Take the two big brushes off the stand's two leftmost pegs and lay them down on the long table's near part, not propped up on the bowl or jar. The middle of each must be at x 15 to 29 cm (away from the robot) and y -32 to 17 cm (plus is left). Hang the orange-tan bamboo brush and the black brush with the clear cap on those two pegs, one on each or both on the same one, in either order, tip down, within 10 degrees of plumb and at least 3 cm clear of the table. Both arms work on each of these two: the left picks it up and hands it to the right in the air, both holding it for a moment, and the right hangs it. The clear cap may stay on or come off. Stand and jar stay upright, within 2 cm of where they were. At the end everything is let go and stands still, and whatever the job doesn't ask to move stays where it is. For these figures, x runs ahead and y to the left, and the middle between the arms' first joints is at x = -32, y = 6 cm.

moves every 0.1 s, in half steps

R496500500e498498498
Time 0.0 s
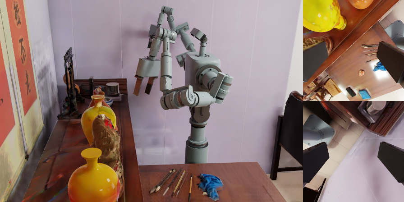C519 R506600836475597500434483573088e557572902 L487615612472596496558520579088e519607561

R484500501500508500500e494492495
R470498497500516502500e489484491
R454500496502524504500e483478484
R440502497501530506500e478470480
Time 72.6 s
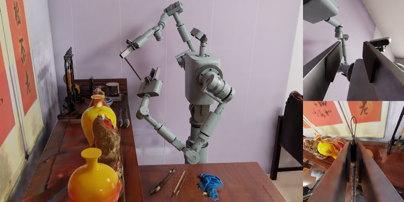C519 R449589713430547446455530584008e534529834 L509603692530434568573470439036e552701606

R293576588507546509493e416532446
R299578594509544513493e417540444
R317574598511540517493e418546447
R333566596512534525493e422550447
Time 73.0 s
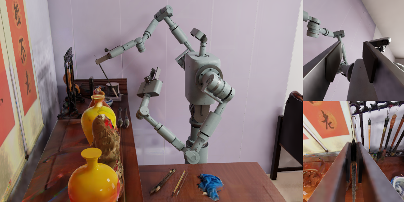C519 R407603734411539475482521596008e517537823 L509603692530434568573470439036e552701606

R352562585512528527493e427556445
R373554569513522529493e431560446
R397544553513514529493e440560448
R417538531513506529493e448558453
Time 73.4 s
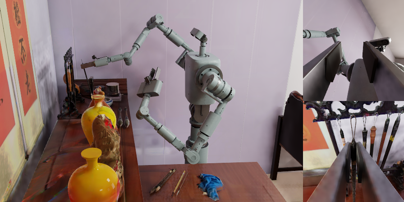C519 R381612748402519491493509599008e503549812 L509603692530434568573470439036e552701606

R438534515512502525493e456556458
R454526500510498523493e463550463
R468520495506496519493e475540470
R479516490505496514493e482530476
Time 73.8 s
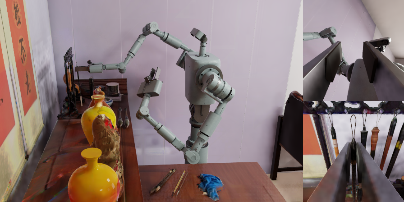C519 R372616749401504491491502600008e496558806 L509603692530434568573470439036e552701606

R491508493503498506493e489516487
R498504498e498504498
hold
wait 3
R492486495
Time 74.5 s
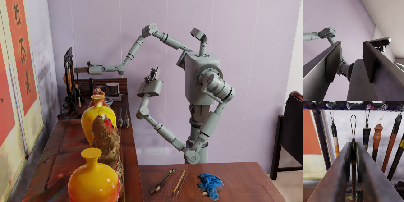C519 R371617748401502490490501599008e495560804 L509603692530434568573470439036e552701606

R483472492
R477468492
R475474492
R484486495
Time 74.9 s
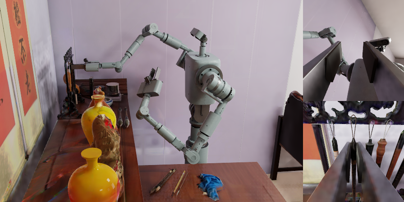C519 R366611747400501490490501600008e495560803 L509603692530434568573470439036e552701606

R494496497
R496500498
R494500499
R494500499
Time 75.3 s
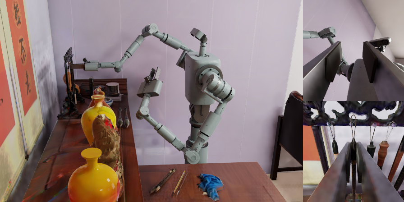C519 R365611746401501490490501599008e495560803 L509603692530434568573470439036e552701606

R496500500
R496500498
R496500498
R496500498
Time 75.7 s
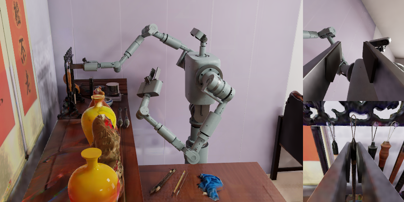C519 R364611746401501490490501599008e495561803 L509603692530434568573470439036e552701606

hold
hold
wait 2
R496502500
R494504497
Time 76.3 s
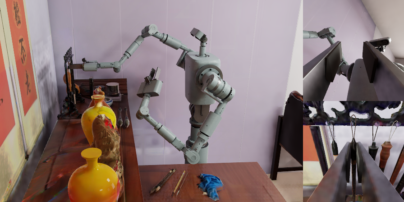C519 R363611746401501490490501599008e494561802 L509602692530434568573470439036e552701606

R496504498
hold
R496500498
R494500499
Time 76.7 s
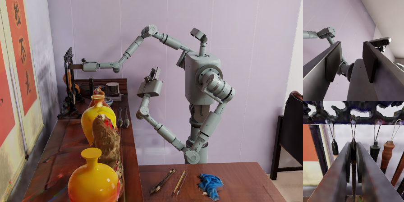C519 R363611745401501490490501599008e494562802 L509602692530434568573470439036e552701606

R496500500
R498500500
R496500500
R494502499
